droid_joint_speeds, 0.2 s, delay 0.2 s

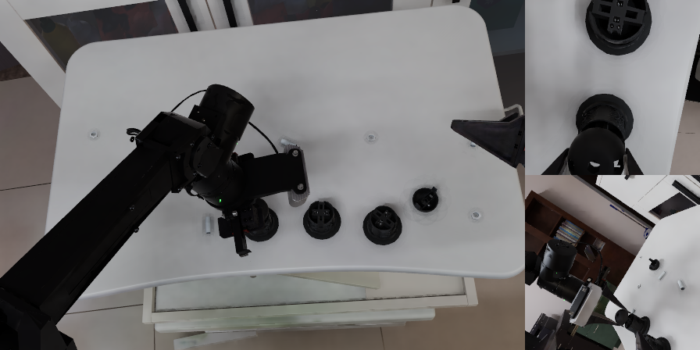R joints 4 96 46 65 -72 71, 357 -124 179, 28 96 4, 49 -11 -86, 49. L joints -24 91 79 -60 8 57, 296 144 68, 6 -22 -97, -98 -19 -2, 35. Camera 0 11 849, 40 14 -90, 5 -99 -13

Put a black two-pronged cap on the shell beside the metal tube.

[0.00, 0.00, 0.00, 0.00, 0.00, 0.00, 0.43, -0.01, 0.01, -0.01, 0.02, 0.00, -0.01, 1.00]
